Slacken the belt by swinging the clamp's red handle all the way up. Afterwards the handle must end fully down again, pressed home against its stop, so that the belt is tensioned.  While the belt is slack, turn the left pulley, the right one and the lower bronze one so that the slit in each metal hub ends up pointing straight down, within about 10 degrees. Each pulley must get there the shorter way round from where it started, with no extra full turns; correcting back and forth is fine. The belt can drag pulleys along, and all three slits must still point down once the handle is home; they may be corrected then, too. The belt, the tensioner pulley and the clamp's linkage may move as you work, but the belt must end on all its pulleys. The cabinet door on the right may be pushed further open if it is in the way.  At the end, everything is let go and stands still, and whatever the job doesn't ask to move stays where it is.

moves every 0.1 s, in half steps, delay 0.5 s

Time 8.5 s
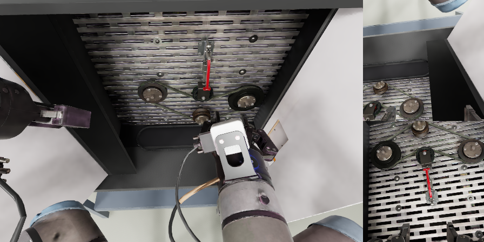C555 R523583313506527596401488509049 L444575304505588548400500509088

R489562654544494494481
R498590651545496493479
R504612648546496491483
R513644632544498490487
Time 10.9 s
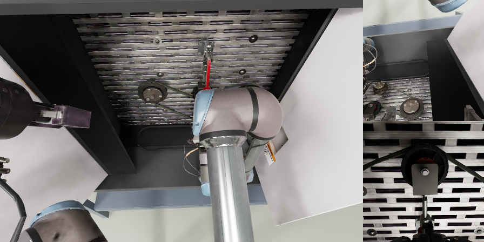C555 R523645370496457590400500496000 L444575304505588548400500509088

R503464579
R502452601500502500500
R502450606
R501450603
R503454561
R503458520
R503458477
R504454447
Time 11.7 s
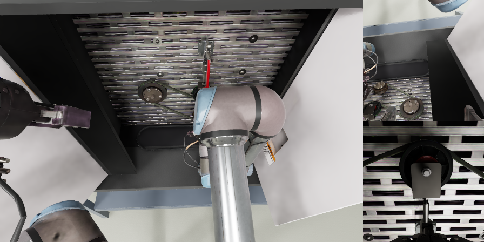C555 R523642378496458590400500496000 L444575304505588548400500509088

R504440422497500501500
R503424406496500500500
R503396399
R501372398494500499500
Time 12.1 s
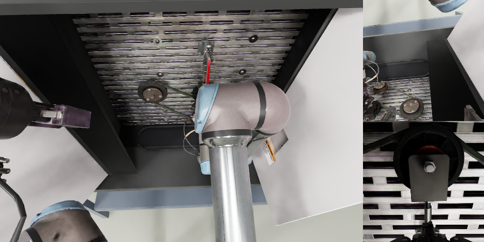C555 R523637387497458591400500496000 L444575304505588548400500509088

R500346411
R501326428494500499500
R500314459493500501500
R499306486493500501500
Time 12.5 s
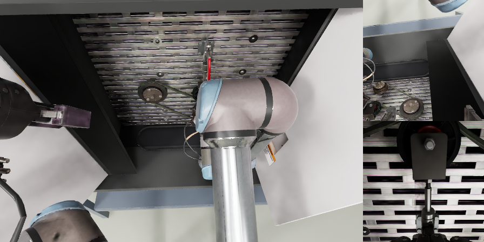C555 R524630379497459591400500497000 L444575304505588548400500509088

R497310523493500501500
R496314553493500501500
R493330587493500501500
R494342615493500501500
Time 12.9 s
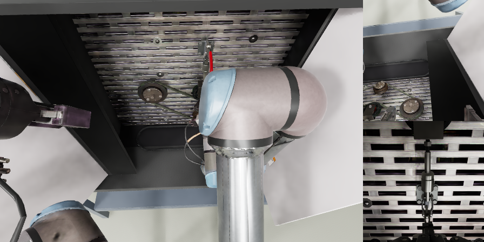C555 R524613368497461592400500497000 L444575304505588548400500509088

R494370633493500501500
R492392644494500499500
R494424633
R496448621496500500500
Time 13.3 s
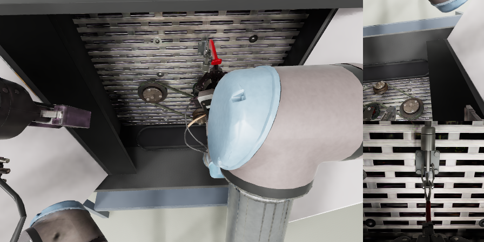C555 R524590370497464593400500497000 L444575304505588548400500509088

R496470596
R499488577
R500496550
R501498532
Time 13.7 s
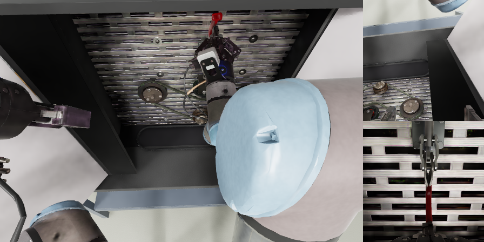C555 R523575386497467594400500497000 L444575304505588548400500509088

R500500516
R500500509
R500500504
hold
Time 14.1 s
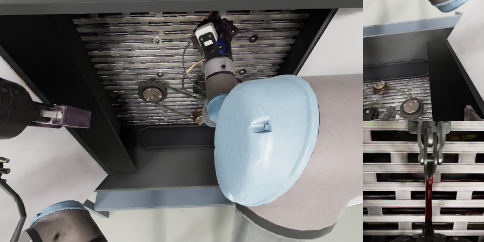C555 R523570398497469595400500497000 L444575304505588548400500509088

hold
hold
hold
hold
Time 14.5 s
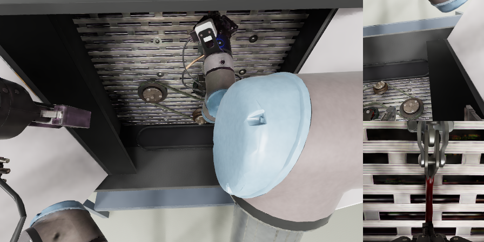C555 R523570401497469595400500497000 L444575304505588548400500509088

R502506476
R502512451
R520546429496504511514
R538576414493508526500
R561618422488514543510
R577650433483520557510
R589674446480524566508
R596690452477526572500
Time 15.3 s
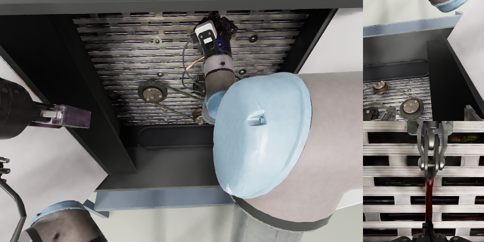C555 R523571399497469595400500497000 L444575304505588548400500509088

R599696456475526575510
R600698459477526576511
R601700461480528575512
R601700464483530573510
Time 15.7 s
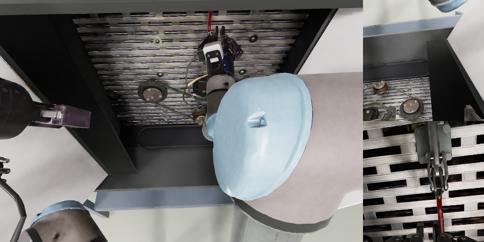C555 R529583390506474596401485502013 L444575304505588548400500509088

R600702470489532567509
R598702474494534561507
R596704479503538554505
R593706484508542548500
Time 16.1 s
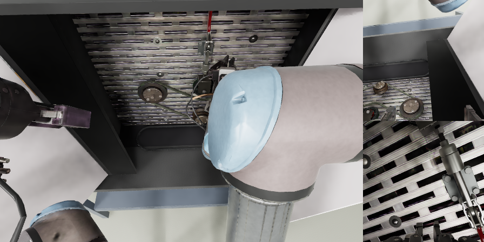C555 R541606385522489597412456515017 L444575304505588548400500509088

R592704491514544542500
R590704494516546538500
R583668515516538529500
R576634537513530523500
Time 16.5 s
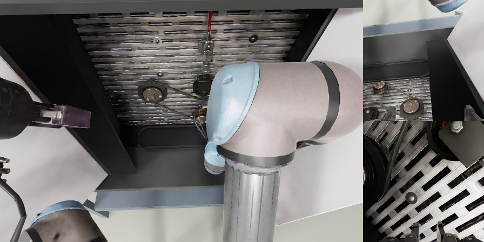C555 R553631382536503593431434529026 L444575304505588548400500509088

R561588551508520514500
R550554559505512507500
R533530548503506504500
R521514532
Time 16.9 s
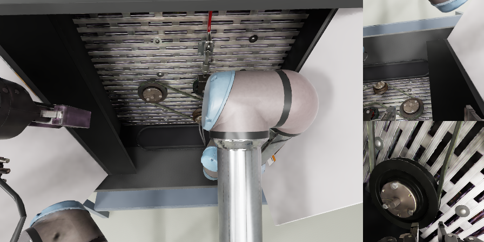C555 R564655381551507585450421537028 L444575304505588548400500509088

R511506517
R506504510
R503502504
hold
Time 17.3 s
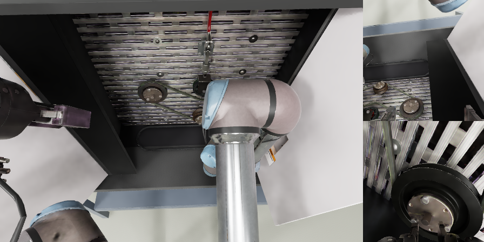C555 R571668386559507580460417538028 L444575304505588548400500509088

hold
hold
hold
R499500502500500500494
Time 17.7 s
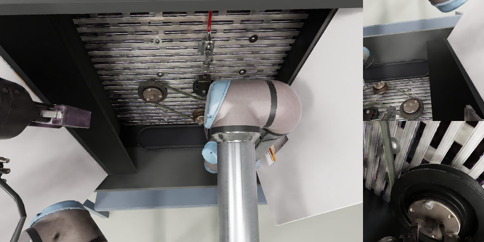C555 R573669389560507580460416538028 L444575304505588548400500509088

R498498504500500500494
R497498505500500500494
R499498506
R498498504500500500495
R498498504501500503500
hold
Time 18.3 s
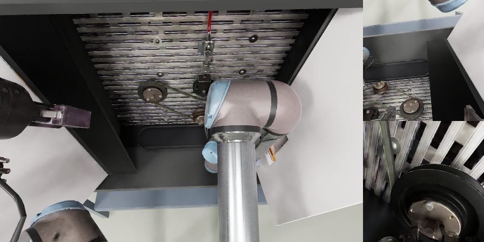C555 R573670390560507580460416538028 L444575304505588548400500509088

R499498502503500504500
R497496501503500504479
R500498500504502505480
R498498499511502513480
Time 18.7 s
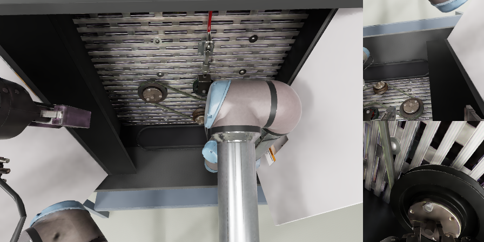C555 R573670390560508580460416538022 L444575304505588548400500509088

R500498500518502521480
R501500498536506547485
R501500498551508569485
R500500500570510593485
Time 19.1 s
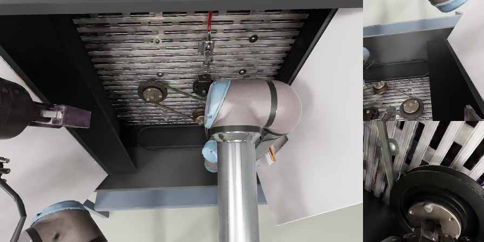C555 R573670390560508580462415537020 L444575304505588548400500509088

R500500500582510608490
R500500500586510615490
R502500501587510616490
R502500501575510600490
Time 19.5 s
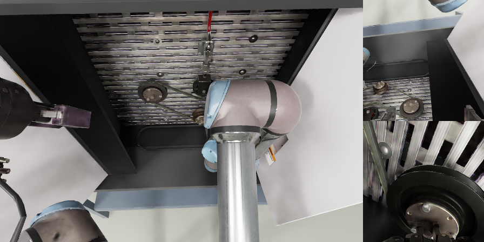C555 R573669390560508580471409531015 L444575304505588548400500509088

R502500501563508584490
R502500501544506558490
R502500501528504536490
R503500499515502519490
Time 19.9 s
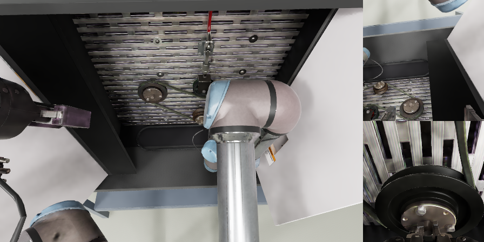C555 R573669390560508579513401501013 L444575304505588548400500509088

R503500499507502508490
R503500499
hold
hold
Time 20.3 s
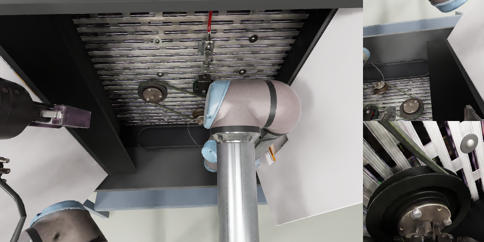C555 R573669391560508580547416474014 L444575304505588548400500509088

R503500499502500501514
R502500501502500501510
R502500501504500502510
R502500501504500502510
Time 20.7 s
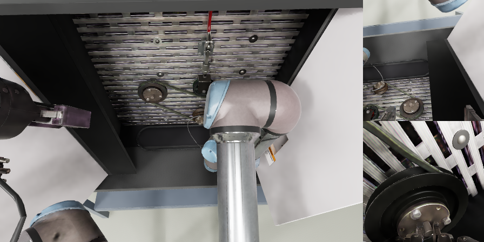C555 R573669391560509580552420470015 L444575304505588548400500509088

R492500477504500502509
R481502455
R446520436498488499500
R412540427495474497500
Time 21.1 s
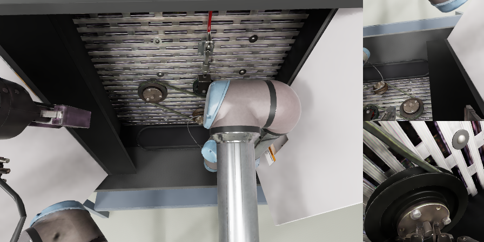C555 R573669391560508580552420469015 L444575304505588548400500509088

R377570438489456494500
R350594453484440491500
R333612464482428490505
R322622472481420489505
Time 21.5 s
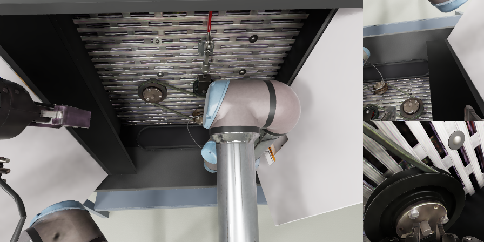C555 R572668389560508580553421468024 L444575304505588548400500509088

R317626476482418488506
R316626478482418488506
R349608502485432490500
R380590528489446492500
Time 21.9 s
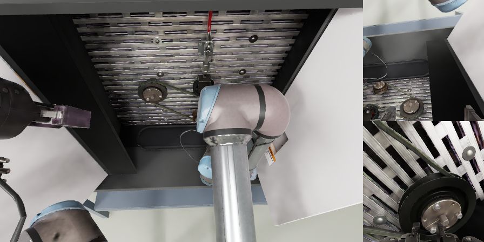C555 R559675382547510588556420479024 L444575304505588548400500509088

R423564549493466496500
R453544561495480497500
R476528548496490498500
R489516533
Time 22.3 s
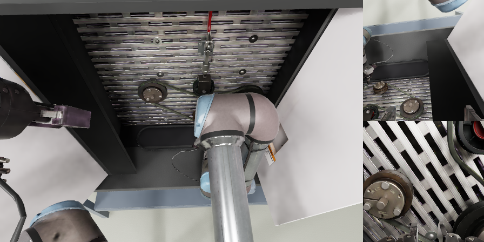C555 R537690379516516598555417505030 L444575304505588548400500509088

R497510519
R500506509
R501504503
R502504501
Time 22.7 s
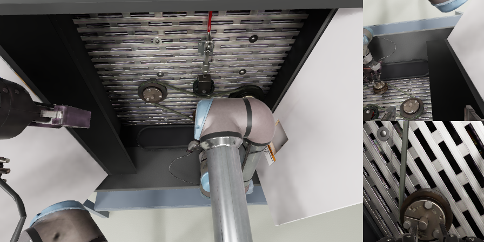C555 R526698384499519598551416517030 L444575304505588548400500509088

hold
hold
hold
hold
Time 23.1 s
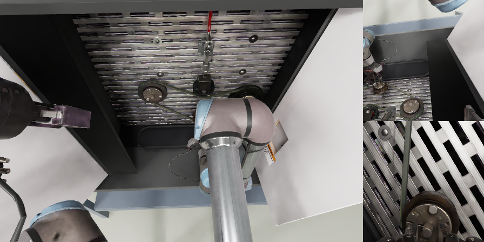C555 R525699387497520598551416518030 L444575304505588548400500509088

hold
hold
hold
hold
R497498501502500501492
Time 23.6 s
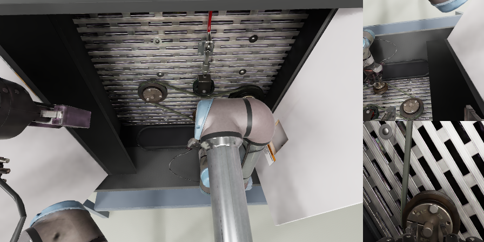C555 R525700387497520598550416518030 L444575304505588548400500509088

R498498504502500501492
R497498505502500501492
R496500507
R495500504501498498494
R496500503
R497502501499498497500
R497502501498498495500
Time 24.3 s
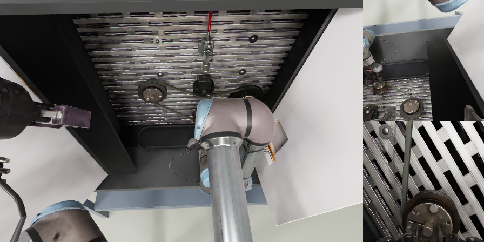C555 R525700387497519598550416518028 L444575304505588548400500509088

R499502502498500495479
R500502500498500495480
R500500500501496478480
R500498500501492460480
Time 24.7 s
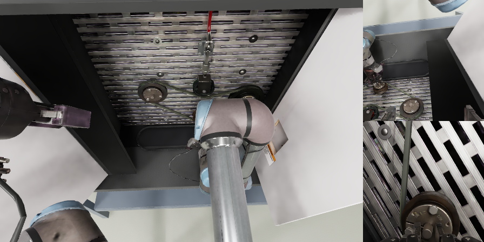C555 R525699388497519598550415518022 L444575304505588548400500509088

R497500501503484424485
R497500501504478393485
R497500501503478386485
R497500501504478388490
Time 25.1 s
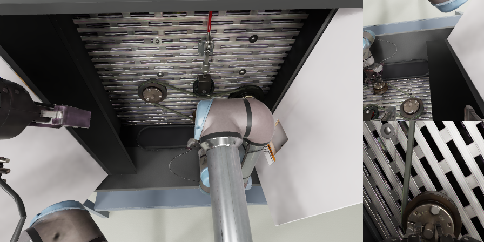C555 R525700388497519598548414518018 L444575304505588548400500509088

R497500501502484417490
R498500499502488446490
R498502499500494470490
R498502499499496486490
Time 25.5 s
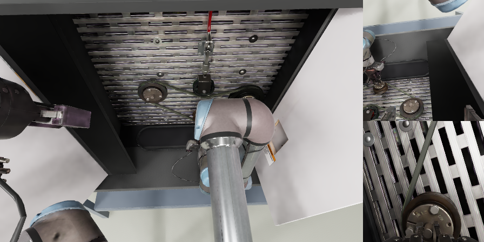C555 R525700388497519598522404519016 L444575304505588548400500509088

hold
hold
hold
hold
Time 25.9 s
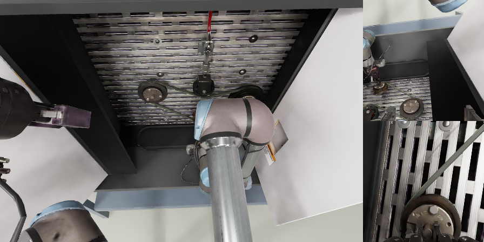C555 R525700388498519598483403518016 L444575304505588548400500509088

hold
R498502499501500503514
R498502499500500504509
R498502499500500504509
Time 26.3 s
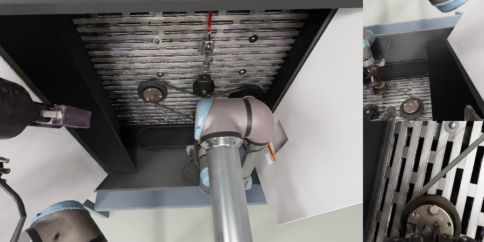C555 R525700388497519598478404518016 L444575304505588548400500509088

R498502499499500506509
R498498474500500504508
R501494448
R467464434504500502500
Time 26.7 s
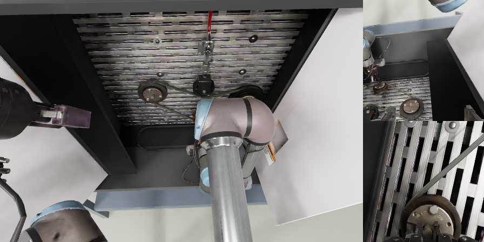C555 R525700388497519598478404518016 L444575304505588548400500509088

R434436428506498501500
R393404446511496501500
R362378466515496501500
R342366480518494501500
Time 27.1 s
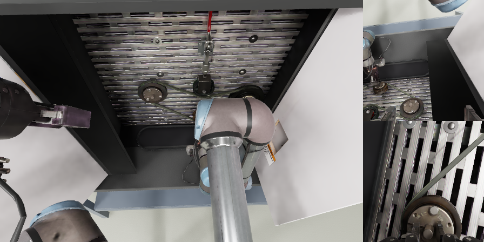C555 R524700387497519598480404518024 L444575304505588548400500509088

R330358490518494501500
R325354496519494499505
R321352498519494499505
R320350500519494499506
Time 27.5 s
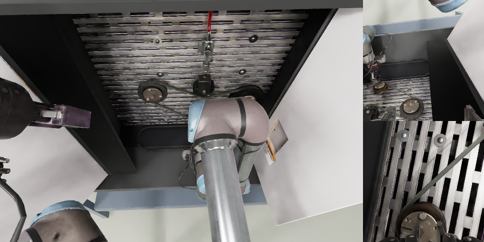C555 R518694380496517598480403516024 L444575304505588548400500509088

R318350499519494499506
R345374521516494500500
R374396543513496500500
R413430560509496500500
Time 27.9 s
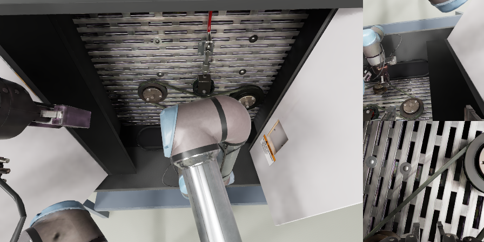C555 R498678378494510599480402509024 L444575304505588548400500509088

R446456571
R469474556
R483484539
R494492524
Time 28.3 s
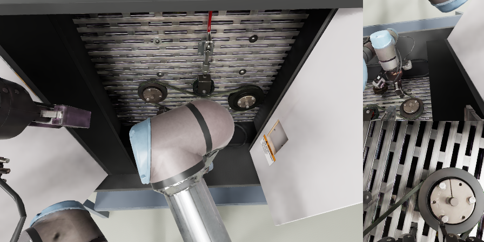C555 R477661379491503600479402501030 L444575304505588548400500509088

R498496512
R500498504
hold
hold
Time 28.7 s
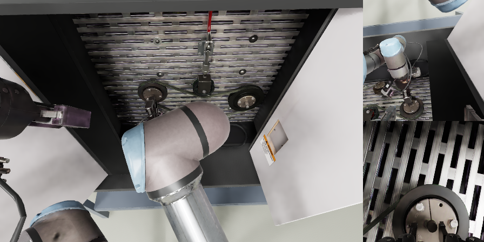C555 R469655386490500599479402498030 L444575304505588548400500509088

R502502496
R502502496
R502502496
hold
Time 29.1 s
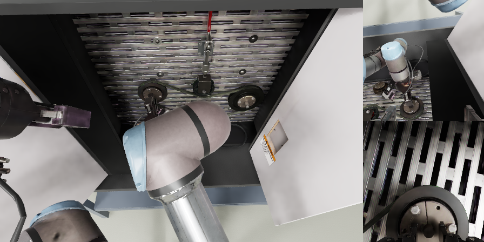C555 R468654389490500599479402498030 L444575304505588548400500509088

hold
hold
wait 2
R499500502500500500492
R498498504500500500492
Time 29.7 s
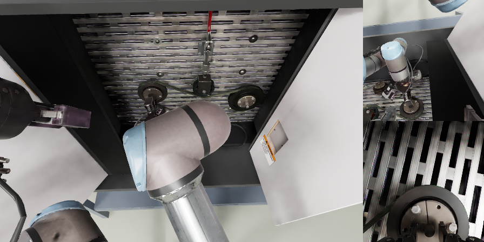C555 R468654388490500599479402498030 L444575304505588548400500509088

R497498505500500500492
R496498507
R497498505500500500494
R498498504499500497500
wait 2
R499498502500500496479
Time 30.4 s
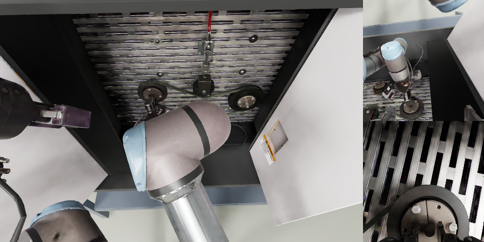C555 R468654389490500599479402498024 L444575304505588548400500509088

R499496502500500496480
R499496502501500485480
R500496500503500477480
R500502500506500451485
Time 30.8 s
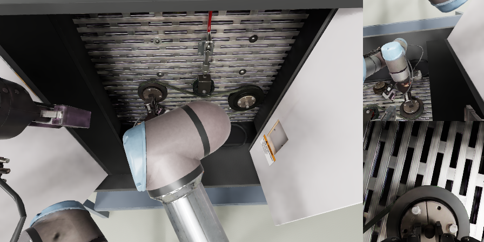C555 R468654389490500599478402498020 L444575304505588548400500509088

R500502500507500429485
R500502500511500401485
R500502500512500381490
R500502500513500368490
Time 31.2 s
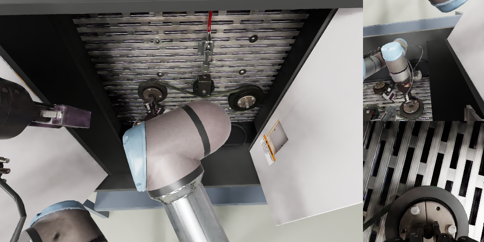C555 R468654389490500599475403498015 L444575304505588548400500509088

R500502500515500360490
R500502500514500364490
R500502500513500371490
R500502500512500390490
